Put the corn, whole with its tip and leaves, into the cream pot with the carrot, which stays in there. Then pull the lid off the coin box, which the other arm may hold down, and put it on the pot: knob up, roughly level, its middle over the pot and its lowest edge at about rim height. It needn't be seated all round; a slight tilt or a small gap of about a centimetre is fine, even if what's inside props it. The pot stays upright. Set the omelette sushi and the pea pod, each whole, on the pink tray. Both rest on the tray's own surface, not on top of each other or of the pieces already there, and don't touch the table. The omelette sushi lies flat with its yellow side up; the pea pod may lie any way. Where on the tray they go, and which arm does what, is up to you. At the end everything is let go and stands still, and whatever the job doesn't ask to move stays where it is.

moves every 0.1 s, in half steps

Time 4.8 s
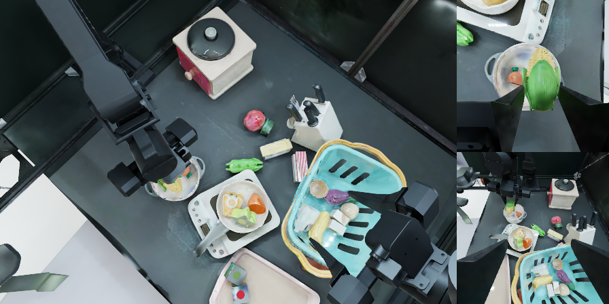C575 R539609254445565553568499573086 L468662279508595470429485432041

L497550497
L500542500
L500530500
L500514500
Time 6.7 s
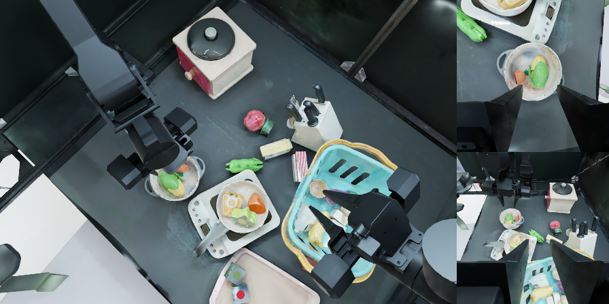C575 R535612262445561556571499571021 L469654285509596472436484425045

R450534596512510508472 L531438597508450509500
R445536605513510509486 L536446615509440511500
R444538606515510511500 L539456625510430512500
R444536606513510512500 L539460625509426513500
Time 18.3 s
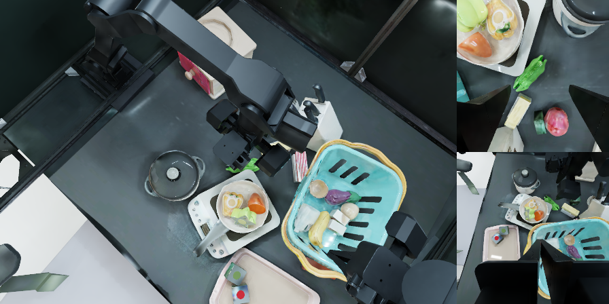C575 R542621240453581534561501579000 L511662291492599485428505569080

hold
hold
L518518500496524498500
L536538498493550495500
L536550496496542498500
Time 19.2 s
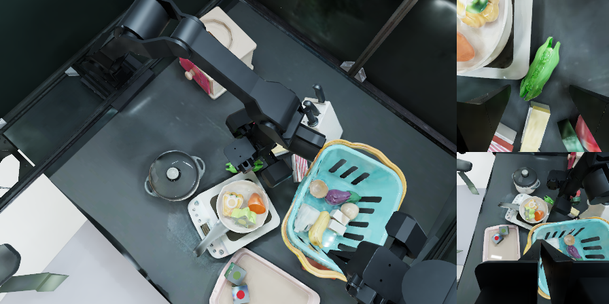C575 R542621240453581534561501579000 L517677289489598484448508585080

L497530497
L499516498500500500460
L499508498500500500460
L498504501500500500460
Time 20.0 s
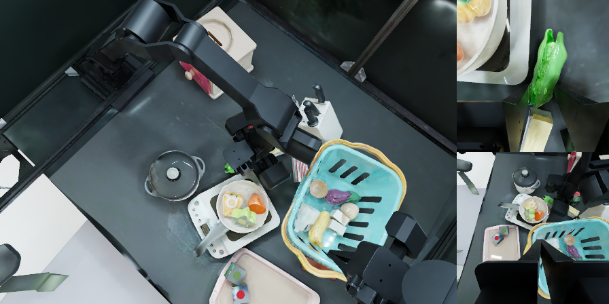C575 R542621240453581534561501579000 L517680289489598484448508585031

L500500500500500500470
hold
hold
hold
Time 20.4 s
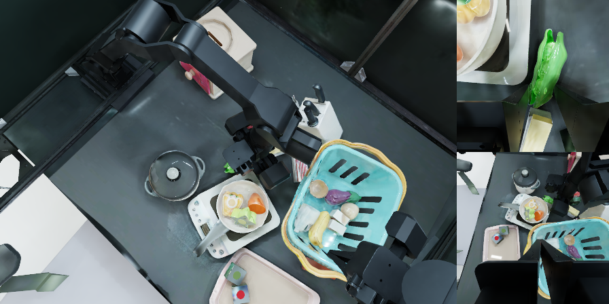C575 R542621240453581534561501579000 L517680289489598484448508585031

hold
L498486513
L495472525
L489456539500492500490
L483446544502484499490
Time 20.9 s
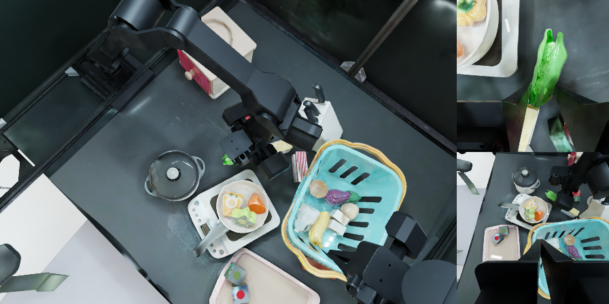C575 R542621240453581534561501579000 L515674294489598484445508583030

L473448536502458499490
L467454529502436499490
L464472520500422500490
L466482513499420498490
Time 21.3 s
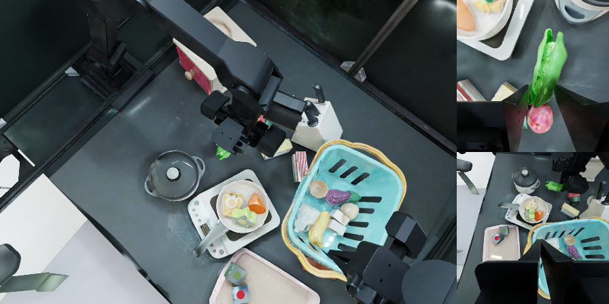C575 R542621240453581534561501579000 L509666300497599483415507552030

L472498508497424500490
L477506507496430501490
L487530509494444502490
L494548508493456501490
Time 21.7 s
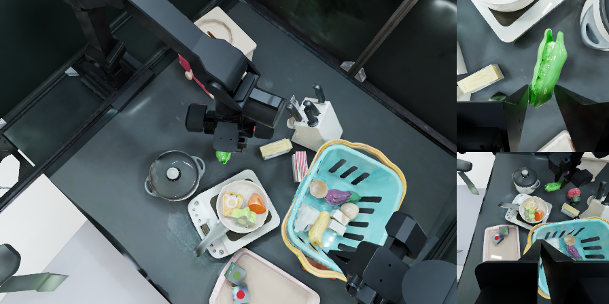C575 R542621239453581534561501579000 L505669302505598482401507510030

L498556504497478500490
L500550500499492498490
L500538500
L500526500
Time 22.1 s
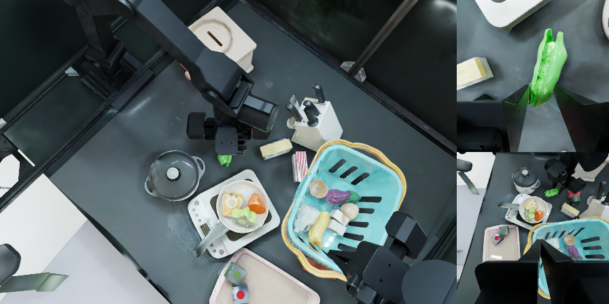C575 R542621239453581534561501579000 L505678302507598482400508503030

L502512499
hold
hold
hold
L500500500500500500514
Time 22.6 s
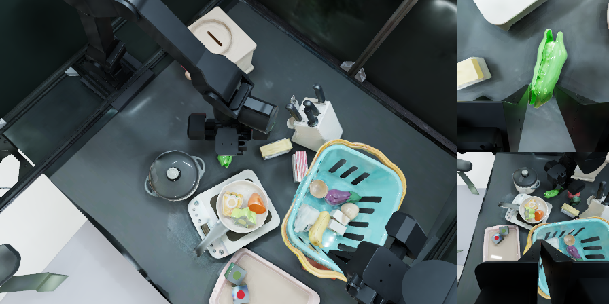C575 R542621239453581534561501579000 L505679302507598482400508503030

L500502500500500500513
L500500500500500500513
L498498501
L500474500
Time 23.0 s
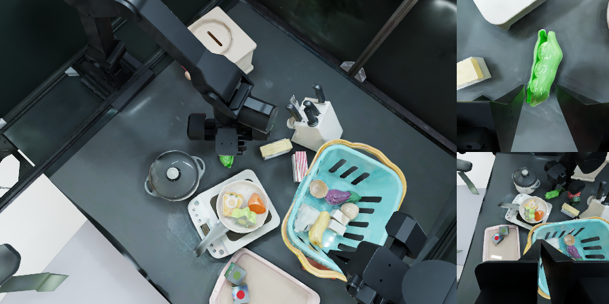C575 R542621239453581534561501579000 L505679302507598482400508503042

L500452500
R487514519496508498540 L492430494499504496500
R474528541493516498540 L479424491498506494500
R455548568487526498540 L455410478495516485500
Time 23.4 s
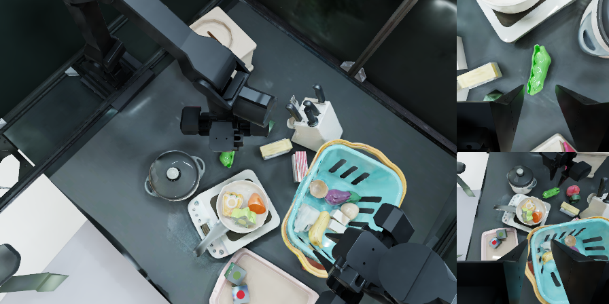C575 R539625245457583535566503575039 L502665301510598480401511506042

R443558584485532497529 L436402468493522477500
R436566595485536497511 L419400459491528471500
R432566599485536497506 L414402458488530471500
R433570600486536496500 L412406460486532472500
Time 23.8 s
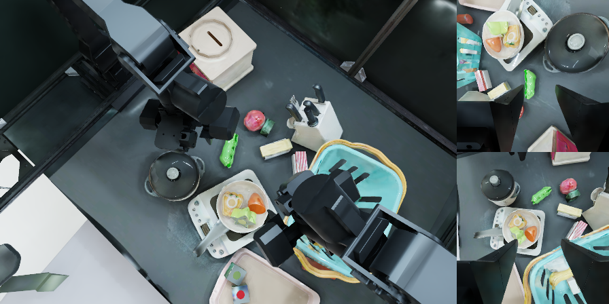C575 R526638263468588535583508556058 L487645292523593470408531524042

R432570599486536496500 L415408460485534473500
R435570593486534496500 L423420463486530478500
R441568588488532495500 L433428468486526481500
R455566573492528497500 L445444473488522484500
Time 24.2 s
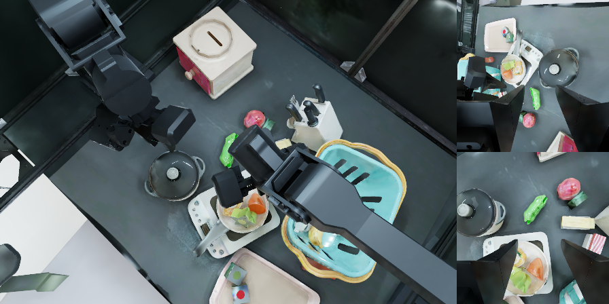C575 R513653281479592533594509534058 L472629285529585456421547539042

R463562558493524498500 L455452478488520486500
R473554545494518500500 L477474488493510492500
R479544534494514500500 L493490498
R490524519497508500500 L500498500
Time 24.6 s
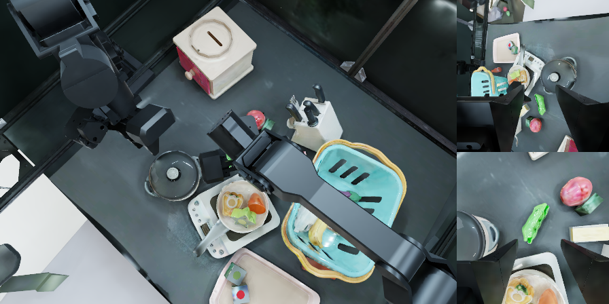C575 R508663289484594531597509523058 L468624283530582451425552541042

R497508505
hold
hold
hold
hold
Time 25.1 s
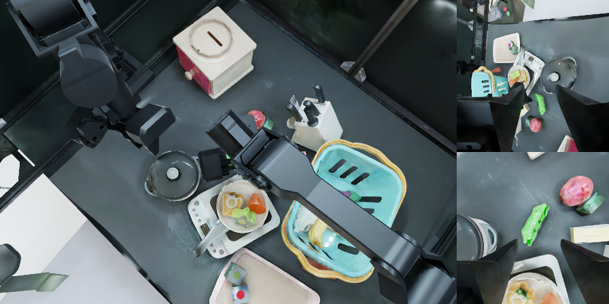C575 R508664289484594531597509521058 L468624283530582451425552541042

R493502514503520500514
R486504523506538500514
R490520522506542500506
R496538517506534500500
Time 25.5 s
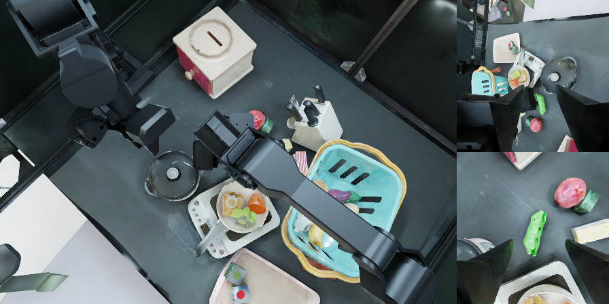C575 R506666293492592538600508500071 L468624283530582451426552541042

R500554516504522499500
R502560517502512499500
R500552518
R499544517
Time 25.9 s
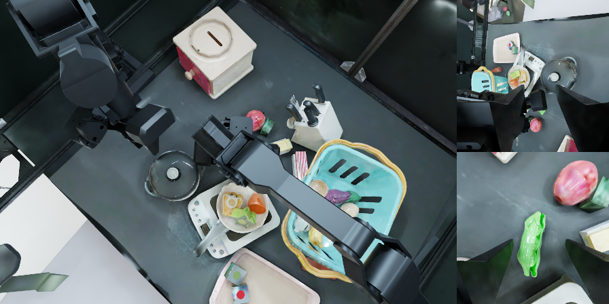C575 R506677296496592539599507492071 L468624283530582451426552541042

R498528513
R498516510
R498508504500500500460
R500504503500500500460
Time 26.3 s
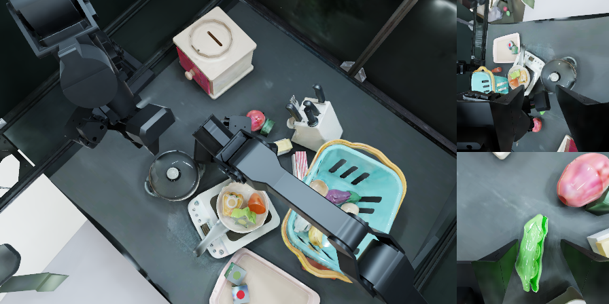C575 R506680298496592539599507492047 L468624283530582451426552541042

R498502501500500500460
R500500500500500500465
R500502500500500500471
R502504499500500500471
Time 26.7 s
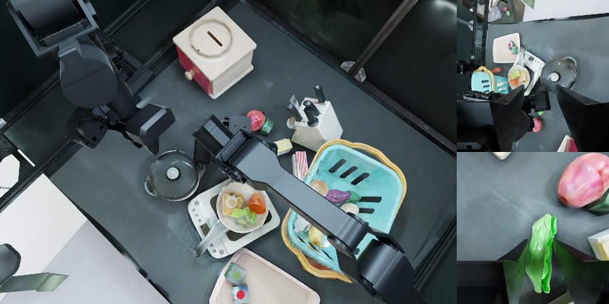C575 R506680298496592540599508492030 L468624283530582451426552541042

R502502499500500500471
hold
hold
hold
R506476495
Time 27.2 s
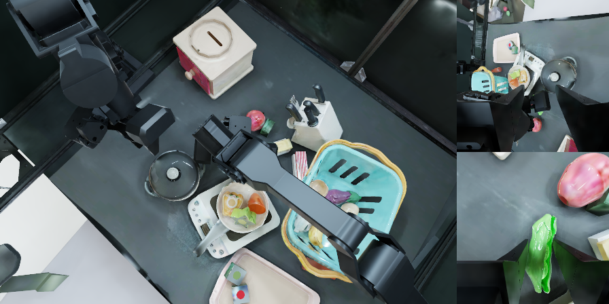C575 R506680297496592539599508492030 L468624283530582451426552541042

R512454490
R510426478
R509412471500498500490
R512412447500494497490
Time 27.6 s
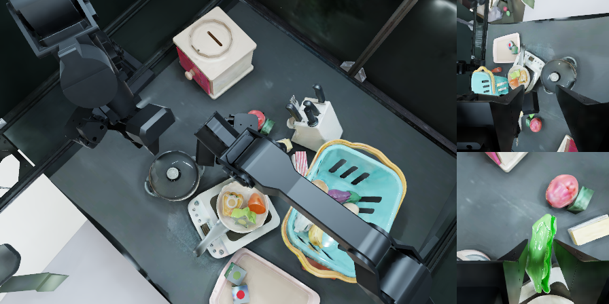C575 R509666293497592539600507493030 L468624283530582451426552541042

R511414427502492496490
R514426406503490497490
R520434395503490500490
R527444384504488502490 L522516504496474511511
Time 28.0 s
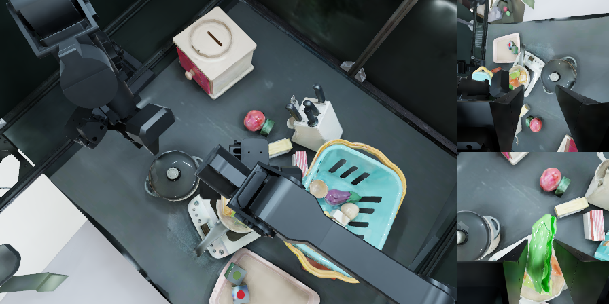C575 R512651274495591540600505500030 L468625283530582451424552540046

R529450377506486500490 L542528509493446522511
R528460370504482499490 L556538510489426528500
R528468367503480500490 L559540510488422529500
R528480370503476500490 L562542510485420526500
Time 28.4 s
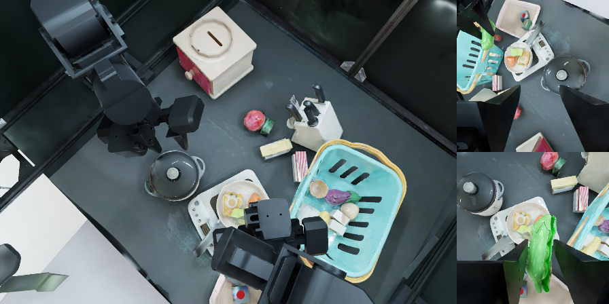C575 R518644248490590542599505513030 L479632285537585463407537494053

R528490373503476500490 L561542513486420523500
R533512379503474500490 L563542512484420522500
R540526381503474500490 L564542513483418520500
R542548390503472500490 L563540512480418517500
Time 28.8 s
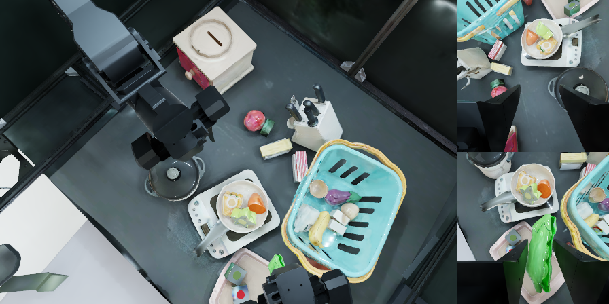C575 R526647224483590541595504532030 L492641289542588477423522441053

R540562394503470500490 L563540512481418514500
R534576417501476502490 L564542513479418513500
R527580440500482503490 L566542512479418510500
R519582467500492506490 L566544512480418507500
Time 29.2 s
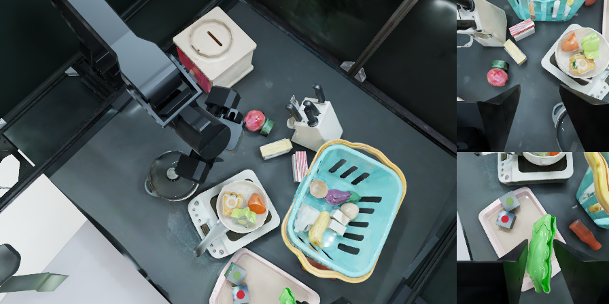C575 R533662209476589538589504546030 L504650292545589491467507406053

R517582483498498507490 L566544512480418504500
R510572496498500507490 L566544512479420503500
R504562499 L563546512479426500500
R499544498 L550542509485442497500
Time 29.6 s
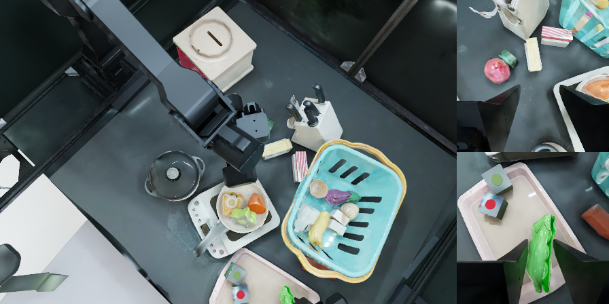C575 R535676208473589537589507546030 L516660295545589505520495402053

R497530500 L541536507489458496500
R497514500 L521520503494480500500
L508506501497492500500
hold
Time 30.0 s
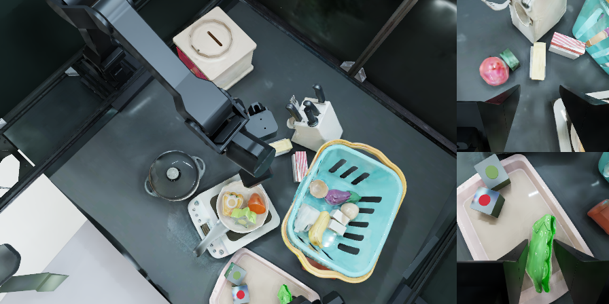C575 R535678208473589537589507546030 L519663296545589508534491406053

hold
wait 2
R500500500500500500514 L515516503496488498500
R500500500500500500514 L530534504493474498500
R500500500500500500514 L535550507495476497500
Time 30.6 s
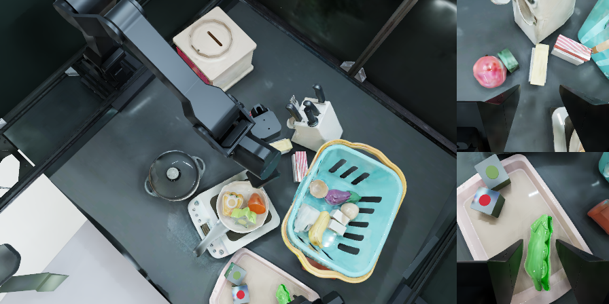C575 R535678208473589537589508546044 L523668296545588511543489411053

R500498500 L535554507496486498500
R500480500 L526552506
R500462500 L520544504
R497456497 L511530504
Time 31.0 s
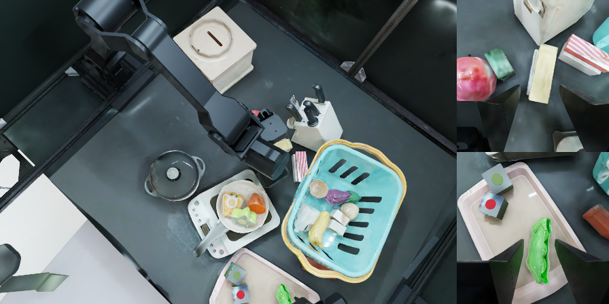C575 R535674208473589537588508546042 L528677297545588512547487413053

R495456491 L507520502
R490452488498500501500 L503510500500500500460
R487446485 L502506499500500500460
R493440498494504505500 L500504500500500500462
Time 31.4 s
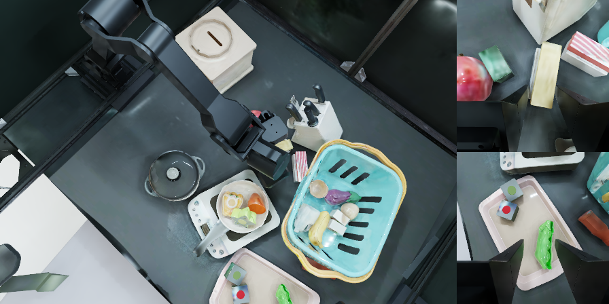C575 R533664206472589536588509546042 L528679297545588512547487413032

R500436513491510508500 L500502500500500500469
R511424541488520513500 L500502500501500502469
R520414560485528516500 L500502500501500502469
R527410574481534521500
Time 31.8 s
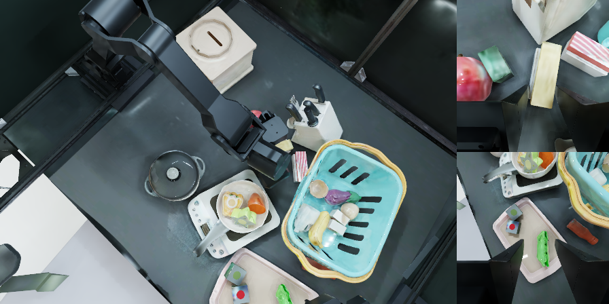C575 R535648214469589533593521530042 L528679297545588512547488413032

R530412580483536523500
R527414580485534526500
R524416577488530526500
R522426565491526523500
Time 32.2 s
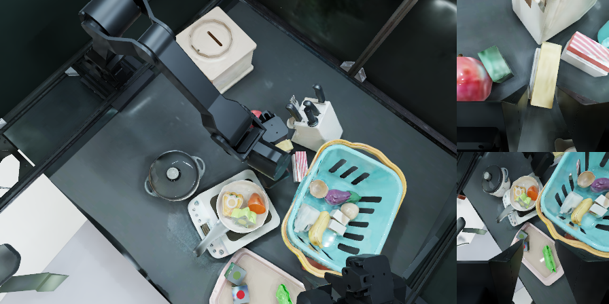C575 R539631230461586532592540506042 L528679297545588512547488413032

R520434560494522521500
R515446548497516518500
R514454541497514515500
R507476520497508508500
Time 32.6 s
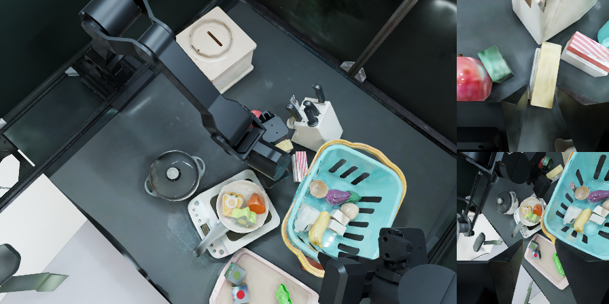C575 R542621239454582535586550495042 L528679297545588512547488413032

R502492506
hold
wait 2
L495478494
L487456488
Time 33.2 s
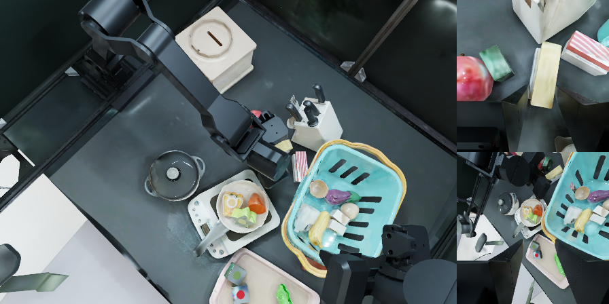C575 R542620239454582534586551494042 L527677297544589512547489412032

L480432470499508498490
L476420460499514496490
L471404448498524494490
L469392442499532493490
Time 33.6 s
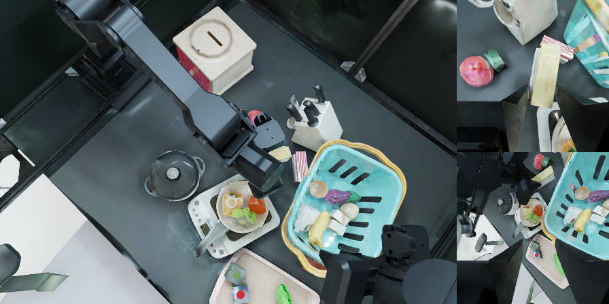C575 R542620239454582534586551494042 L523661288548588506536487408031

L472394437496536490490
L472404434498538489490
L477422430498538489490
L480434428500538487490
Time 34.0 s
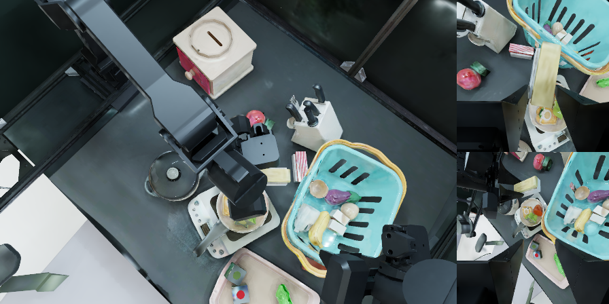C575 R542620239454582534586551494042 L518644274553584491509484402031

L486454417501538486490
L491464407501540486490
L494482392503544485490
L493494379504548483490
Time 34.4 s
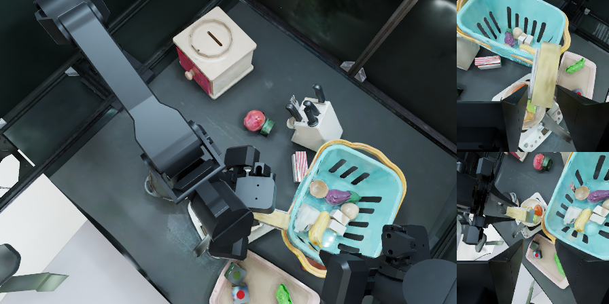C575 R542620239454582534586551494042 L517638254556579476479486403031

L498512372503544482490
L498524372503542482490
L505536377501536486490
L506544378498534489490
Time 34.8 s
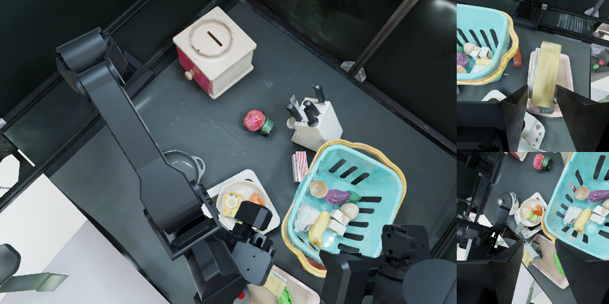C575 R542620239454582534586551494042 L517645229555574461451491413031

L511552390495530491490
L510558399496526493490
L513558420495518494490
L512560437493514495490
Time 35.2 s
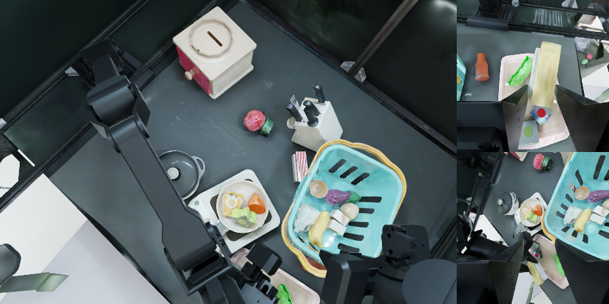C575 R542620239454582534586551494042 L519658210550570450437490423031

L514564459493510495490
L515566474495508497490
L509562487
L506554495
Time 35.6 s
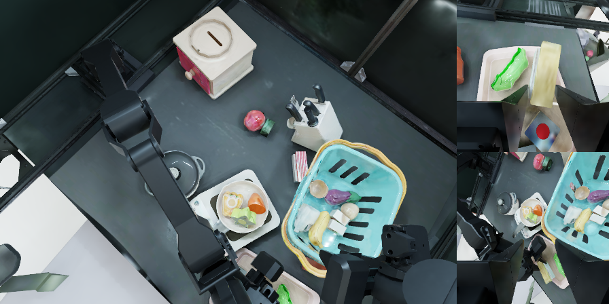C575 R542620239454582534586551494042 L521672206549568446434489426031

L502536499
L499522498
L500510500
hold
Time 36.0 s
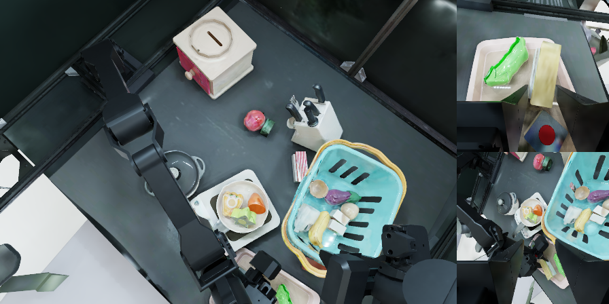C575 R542620239454582534586551494042 L521676206549568446434489426031

hold
L500496500
L500496500
hold
L502496499
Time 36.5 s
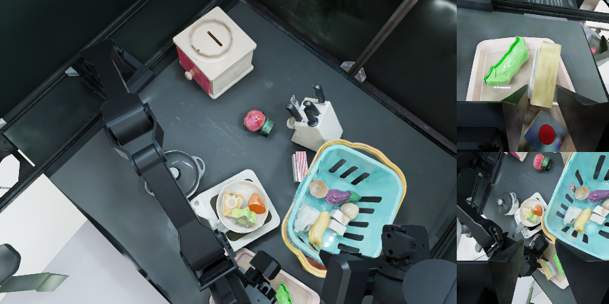C575 R542620239454582534586551494042 L521676206549568446434489426031

hold
hold
hold
hold
L500502500500500500514
